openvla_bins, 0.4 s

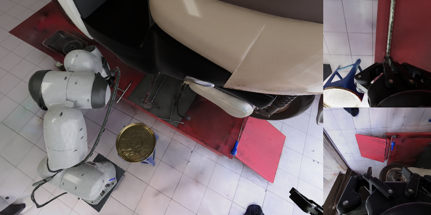R 467 296 489, 25 -3 97, -85 -49 20, 89. L -359 -164 1109, 7 42 90, 46 -82 34, 9. Camera 1296, 0 -39 -92

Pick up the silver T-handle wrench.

128 128 128 128 128 128 255 127 121 111 128 122 115 1
